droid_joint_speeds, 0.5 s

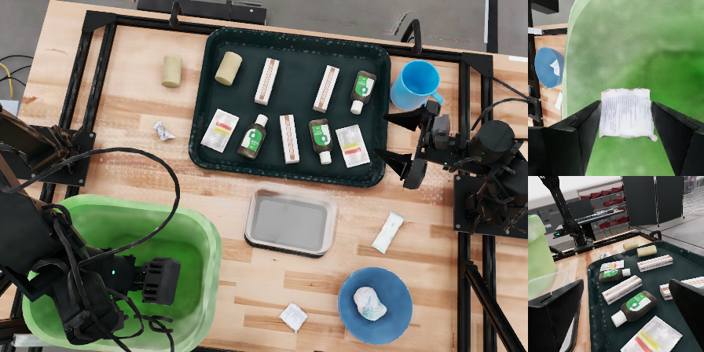R joints -32 30 0 21 -20 10, 93 -210 162, 22 96 -16, 94 -25 -22, 80. L joints -45 93 92 -64 -16 47, -239 160 249, -11 -47 -88, -4 88 -47, 45. Camera -222 -1 953, 25 2 -97, 12 -99 1

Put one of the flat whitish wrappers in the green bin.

[0.00, 0.00, 0.00, 0.00, 0.00, 0.00, 0.00, 0.02, 0.11, -0.88, 0.65, 0.06, 0.00, 1.00]
